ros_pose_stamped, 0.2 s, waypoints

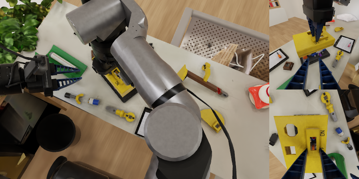R 445 -2 143, 0 0 -100, -86 50 0, 28. L 378 96 156, 54 -77 -34, -82 -57 0, 23. Camera 228 -157 758, 27 10 -96, 35 -94 0
right_pose: {position: {x: 0.4446, y: -0.0024, z: 0.1435}, orientation: {x: 0.498, y: -0.867, z: 0.001, w: 0.001}}
right_gripper: {position: 0.0280}
left_pose: {position: {x: 0.3783, y: 0.0955, z: 0.1555}, orientation: {x: 0.724, y: -0.380, z: 0.510, w: 0.266}}
left_gripper: {position: 0.0227}

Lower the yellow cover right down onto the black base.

right_pose: {position: {x: 0.4446, y: -0.0026, z: 0.1265}, orientation: {x: 0.499, y: -0.867, z: 0.001, w: 0.000}}
right_gripper: {position: 0.0000}
left_pose: {position: {x: 0.3781, y: 0.0952, z: 0.1557}, orientation: {x: 0.725, y: -0.380, z: 0.510, w: 0.266}}
left_gripper: {position: 0.0225}
